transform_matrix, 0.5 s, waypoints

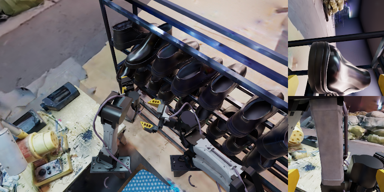R 174 19 253, 35 94 7, 93 -35 13, 94. L 437 152 125, 91 42 -1, 5 -8 100, 94. Camera -159 30 934, 53 0 -85, -2 -100 -1
right matrix: -0.143 0.927 0.346 0.174 -0.023 -0.353 0.935 0.019 0.989 0.126 0.072 0.253; gripper: 0.094
left matrix: -0.415 0.050 0.909 0.437 0.905 -0.085 0.418 0.152 0.098 0.995 -0.010 0.125; gripper: 0.094

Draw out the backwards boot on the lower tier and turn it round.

right matrix: -0.108 0.924 0.368 0.171 -0.026 -0.372 0.928 0.011 0.994 0.091 0.064 0.244
left matrix: -0.474 0.021 0.880 0.434 0.880 -0.012 0.474 0.142 0.020 1.000 -0.013 0.101
